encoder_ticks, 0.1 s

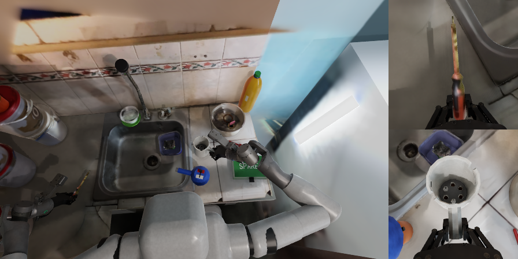R joints 40 71 -45 -125 76 59 2, 392 -149 272, 39 46 -79, 75 -66 -1, 20. L joints -72 119 93 -98 -49 25 -51, 241 565 208, 38 -19 -91, -43 -90 0, 20. Camera 42 -45 1238, 45 -2 -89, -8 -100 -2
2507,2861,1539,622,2908,2717,2072,20,1231,3401,3108,936,1494,2338,1468,20

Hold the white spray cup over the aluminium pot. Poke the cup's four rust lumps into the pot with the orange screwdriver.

2517,2864,1548,618,2920,2726,2071,0,1234,3405,3092,934,1497,2346,1457,0
